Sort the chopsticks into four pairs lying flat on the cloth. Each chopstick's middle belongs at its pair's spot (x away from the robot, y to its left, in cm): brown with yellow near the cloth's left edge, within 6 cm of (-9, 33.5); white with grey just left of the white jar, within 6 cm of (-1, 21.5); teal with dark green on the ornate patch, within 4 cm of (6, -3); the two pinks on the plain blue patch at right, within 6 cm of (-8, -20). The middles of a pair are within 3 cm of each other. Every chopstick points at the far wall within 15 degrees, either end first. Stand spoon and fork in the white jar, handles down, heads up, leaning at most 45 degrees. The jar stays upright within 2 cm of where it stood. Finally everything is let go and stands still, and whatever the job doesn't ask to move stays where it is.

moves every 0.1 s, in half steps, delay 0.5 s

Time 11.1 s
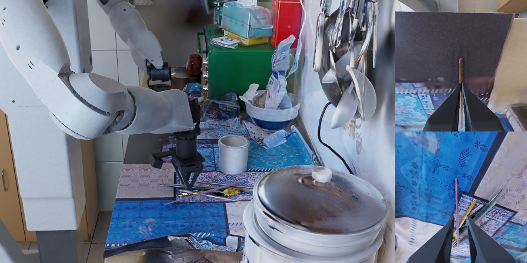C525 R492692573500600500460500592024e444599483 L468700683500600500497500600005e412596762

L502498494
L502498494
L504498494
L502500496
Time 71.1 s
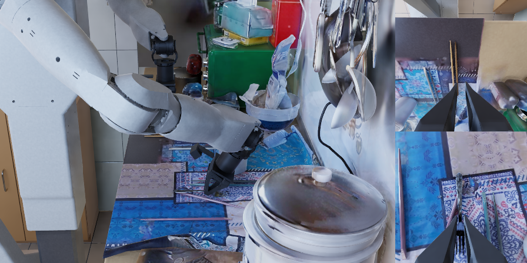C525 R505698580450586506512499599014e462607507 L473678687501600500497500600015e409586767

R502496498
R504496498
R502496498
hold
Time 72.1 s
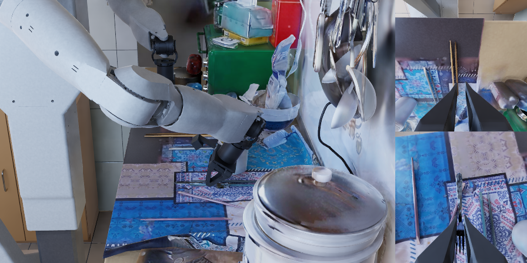C525 R507692579451587506512500599014e463603504 L473678687501600500497500600015e409586767

R514454518501464464490
R519440522503456458490
R519434524507452456490
R517438522511452456490
R513442520515452456490
R512444518517452458490e477468453
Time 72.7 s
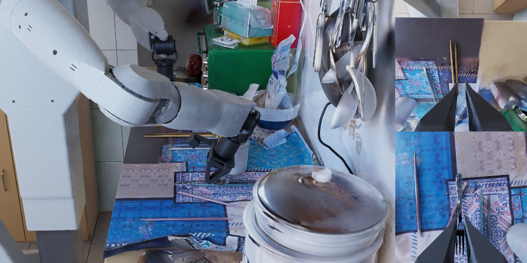C525 R508688580463593499498500600014e462601502 L473678687501600500497500600015e409586767

R508450518519452462490e475462451
R514444516521452463490
R527432523527454461490
R523436525531450461490e473446449
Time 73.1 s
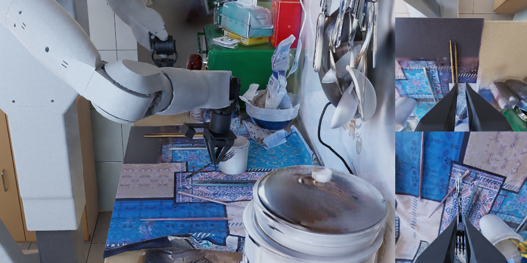C525 R514674586497600500463499593014e459597496 L473678687501600500497500600015e409586767

R515444526535444463490e477436449
R517436532541440463490e477438453
R537418541549436461490e479452463
R541420545551434463490e485470476
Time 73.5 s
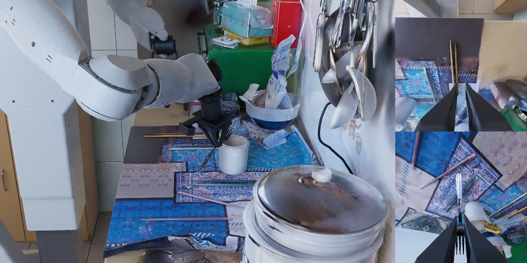C525 R517664592520596518436499577013e455592488 L473678687501600500497500600015e409586767

R537440559553432471490e502492498
R542458565553434475490
R544488567546444483490
R542516569536456489490
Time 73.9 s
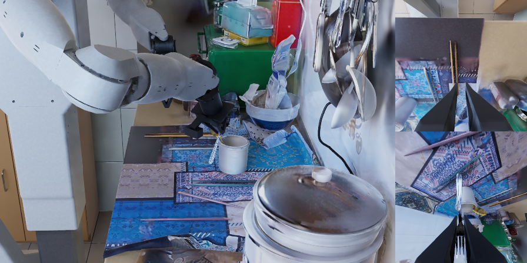C525 R518656598528585545417498556013e451586482 L473678687501600500497500600015e409586767

R525556555520476495490
R505586534510488500490
R492602512508494502490
R494600496508498502490
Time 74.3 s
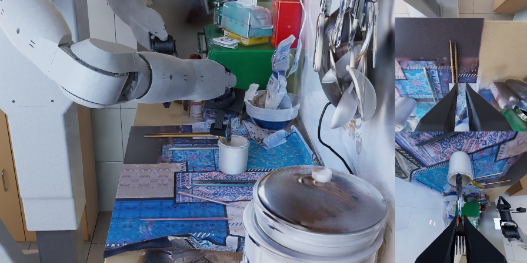C525 R526647607514559579402499519013e453586483 L473678687501600500497500600015e409586767

R496582486516500500490
R494568484522500501490
R492554490514500500490
R494538500
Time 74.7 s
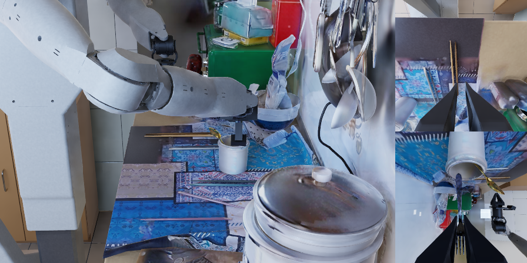C525 R529658616506549587400501506013e458593492 L473678687501600500497500600015e409586767

R498520506
R504510506
R502508504
R500504504
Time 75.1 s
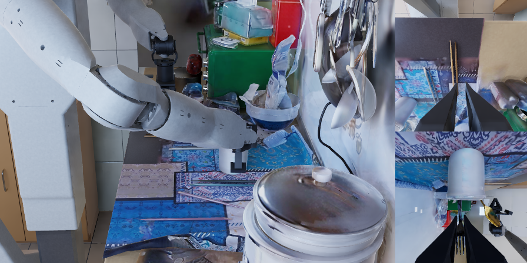C525 R529673611507539592400500507013e456600495 L473678687501600500497500600015e409586767

R498502506
R498502504
R498502504
hold
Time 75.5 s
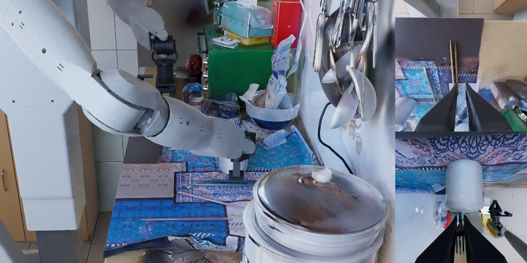C525 R529675611507539592400500507013e456603496 L473678687501600500497500600015e409586767

hold
hold
hold
R500500500500500500533
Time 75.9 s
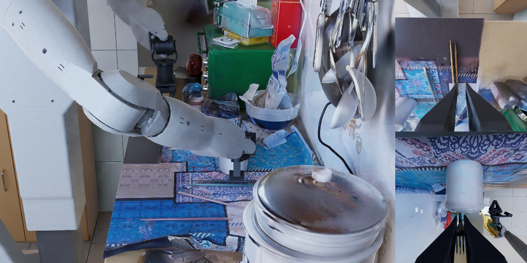C525 R529675612506539592400500507013e456603496 L473678687501600500497500600015e409586767

R500500500500500500533
R499488472500500500527
R497478446500500502507
R498472416494510502500
R503472392488520500500
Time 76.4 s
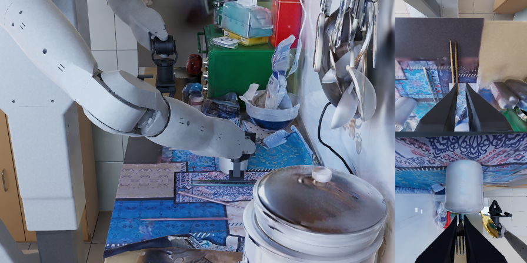C525 R529675612506539592400500507018e456603496 L473678687501600500497500600015e409586767

R502482404478536501487
R502496426472546505487
R489504452472548509493
R489506468474548511500e459496471
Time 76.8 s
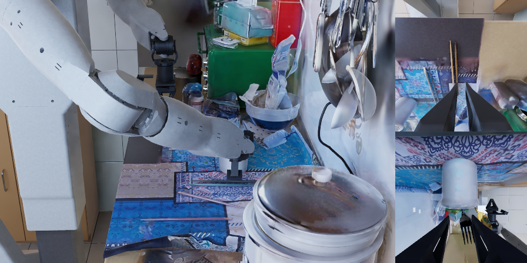C525 R527673606505539592400499506044e453600491 L473678687501600500497500600015e409586767

R485512472476548515500e466506481
R483520470476548517500
R477528473477546523500
R483522474479548523500
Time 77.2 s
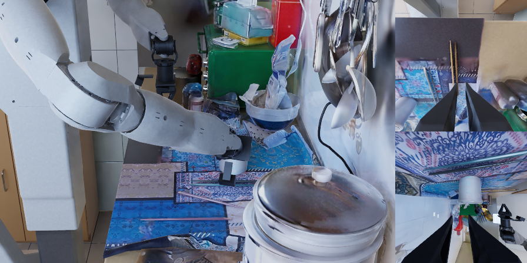C525 R529672590531555577407501537030e444594480 L473678687501600500497500600015e409586767

R491516478481548522500
R486518482481546524500
R480522490485546528500
R482520490489546530500e507542530
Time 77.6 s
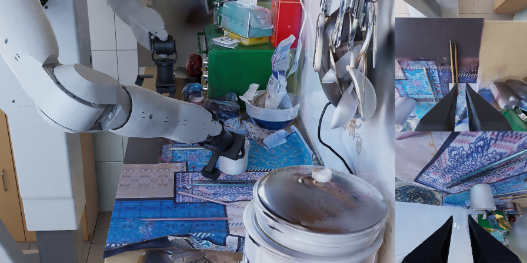C525 R527675585546572552426500567030e440595478 L473678687501600500497500600015e409586767

R486520486491546530500e509540532
R482526484493546530500
R482530482495548532500
R486524482497548532500
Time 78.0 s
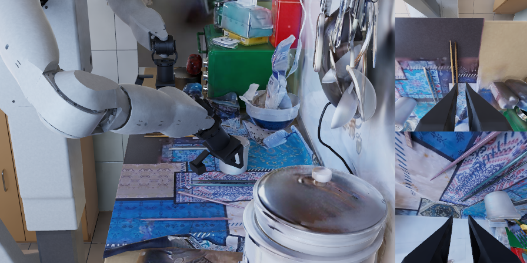C525 R527678578548585523456501590030e440599481 L473678687501600500497500600015e409586767

R494520482499548530500
R494520482501548528500
R493528480505546528500
R490532482507544526500
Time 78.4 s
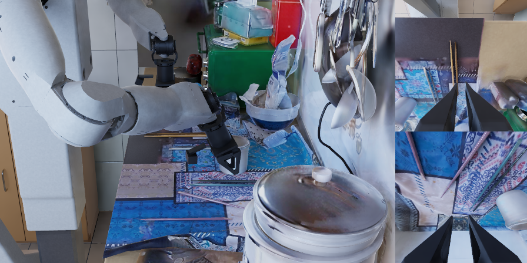C525 R524681574533594504489500599030e443605486 L473678687501600500497500600015e409586767

R492538482505536522500
R490544486504526516500
R492530494502512508500
R494512500e494514506
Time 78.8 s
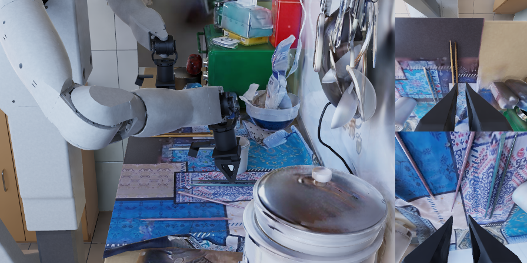C525 R523685570513599498524499597030e445609491 L473678687501600500497500600015e409586767

Re496508504
hold
R494502500
R494502498
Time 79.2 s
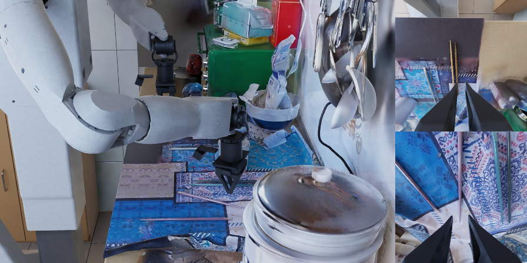C525 R523692566501600500543500590030e445612494 L473678687501600500497500600015e409586767

hold
hold
hold
R492528502
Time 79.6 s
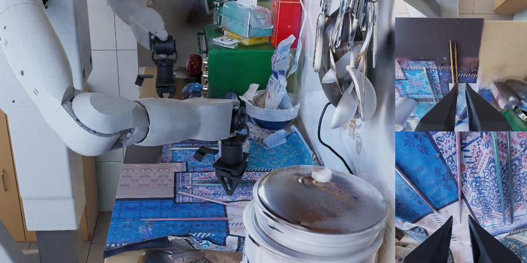C525 R523692567501600501544499590030e445613494 L473678687501600500497500600015e409586767

R486554506500498502500
R484556506
R488544508
R500522504
R504514504
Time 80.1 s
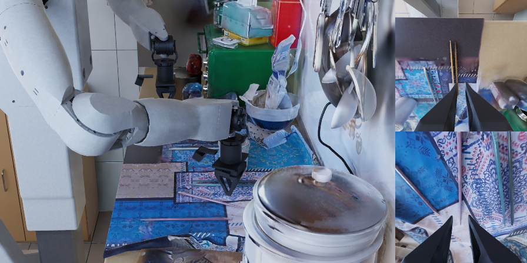C525 R523692567502600500543499590030e444614495 L473678687501600500497500600015e409586767

R506510502
R504510502
R506508504
R506508502
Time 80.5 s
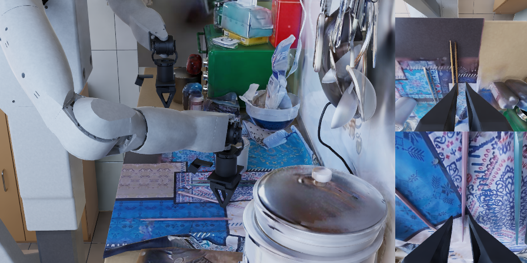C525 R519702568499600500542501591030e443616496 L473678687501600500497500600015e409586767

R506508502502500498469
R506508502502500498469
R508506510504502496483
R509508520508502494500
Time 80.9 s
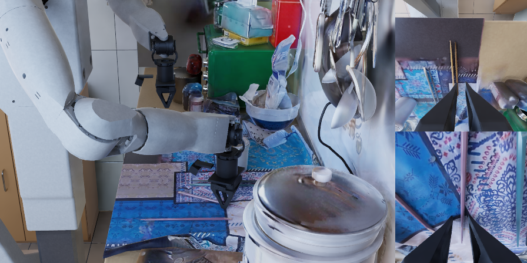C525 R520703567499600500541501591031e443617497 L473678687501600500497500600015e409586767

R508508518508502494500
R504506514
R504486514
R504464512
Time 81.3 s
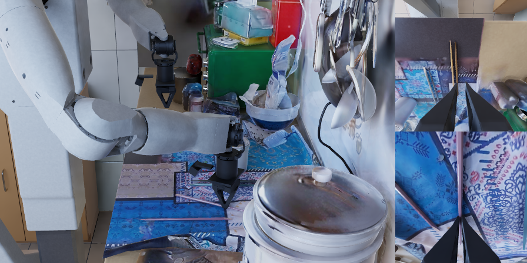C525 R519703565498600497541504591005e443617497 L473678687501600500497500600015e409586767

R502444504
R504434498
R512454490
R510480492
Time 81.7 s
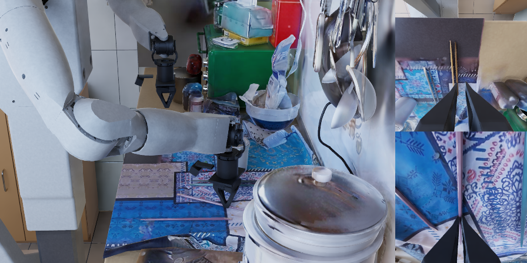C525 R520702567500600499542501591005e443617496 L473678687501600500497500600015e409586767

R504498496
hold
hold
hold
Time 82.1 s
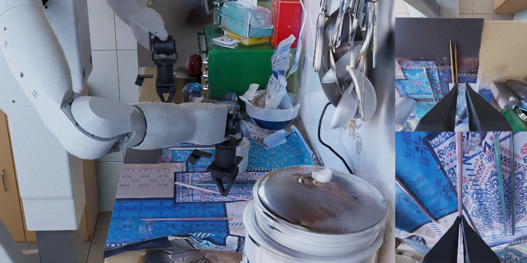C525 R520692569501600501541499591005e443615495 L473678687501600500497500600015e409586767

R482498488500488500496
R467498473500476500496
R445498451498462500496
R434498436498456500496
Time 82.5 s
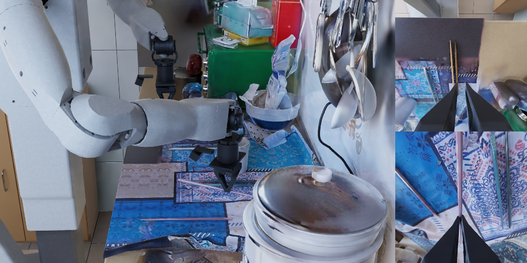C525 R520692569501600501542499591005e443613493 L473678687501600500497500600015e409586767

R432506436498456500496
R437512440498460500496
R457526461498474500496
R475538477498488502496
R490538494
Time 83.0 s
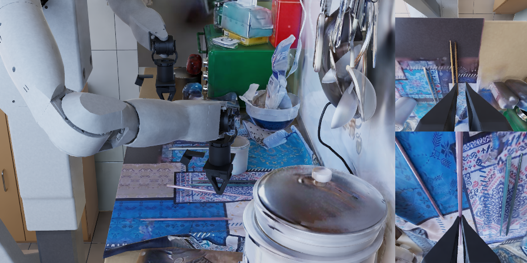C525 R511692562501600501518499598005e438609487 L473678687501600500497500600015e409586767

R496532504
R498520506
R498514506
R500510504e510492500
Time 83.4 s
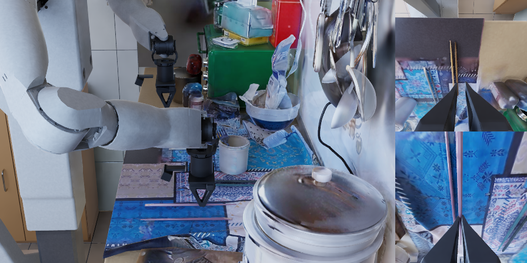C525 R502696553501600499499501600005e431605479 L473678687501600500497500600015e409586767

R500508504e512490498
R506500502
R508496502
R504498502502500498514
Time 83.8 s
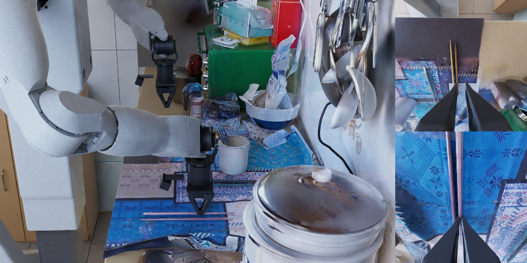C525 R502701553500600500499500600005e431606480 L473678687501600500497500600015e409586767

R502498504502498498509
R502498502500498500506
hold
hold
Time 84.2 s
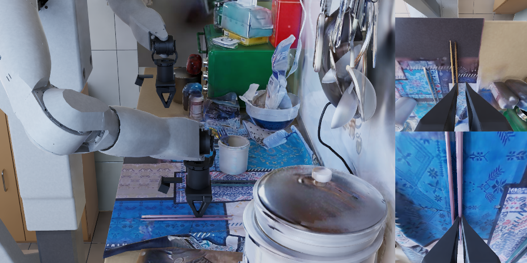C525 R501703553499600499498501600005e432606480 L473678687501600500497500600015e409586767

hold
R498468498
R494436494
R471422475
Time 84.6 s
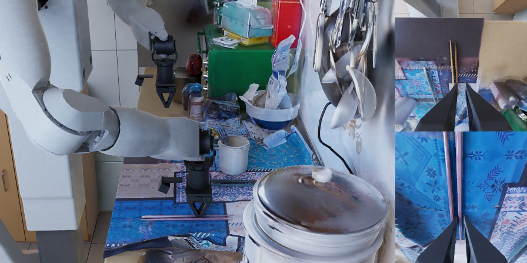C525 R501702553500600500498500600014e432605480 L473678687501600500497500600015e409586767

R453426441
R442452431
R446470439
R467488467
R486498492
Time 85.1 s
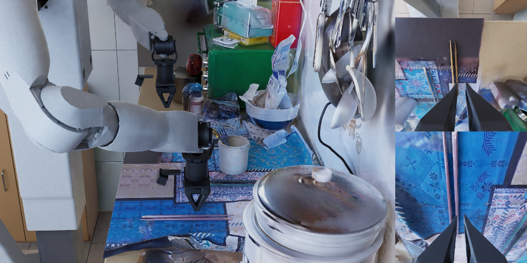C525 R499693555500600502496498600013e430601476 L473678687501600500497500600015e409586767

R496502504
R496502504
R498502504
R498502504
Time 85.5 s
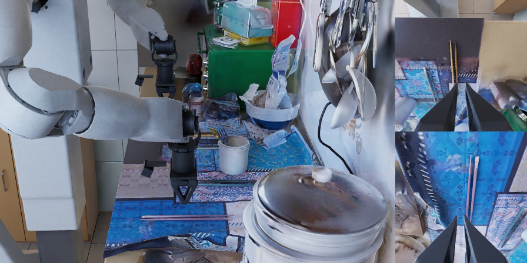C525 R490685542500600499497501600013e423592469 L473678687501600500497500600015e409586767

R498502502
hold
hold
hold
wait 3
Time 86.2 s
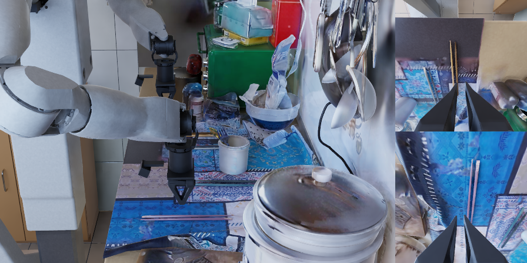C525 R490685543500600499497501600013e422591468 L473678687501600500497500600015e409586767

hold
hold
hold
hold
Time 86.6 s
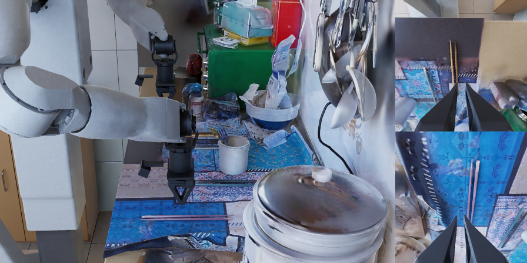C525 R490685543500600499497501600013e422591468 L473678687501600500497500600015e409586767

hold
hold
hold
hold
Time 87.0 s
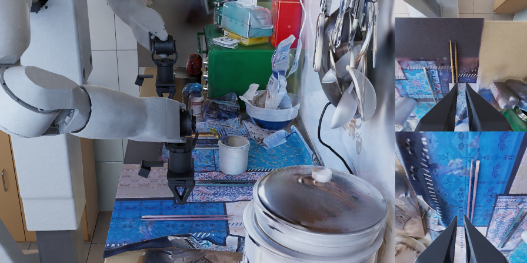C525 R490685543500600499497501600013e422591468 L473678687501600500497500600015e409586767

done
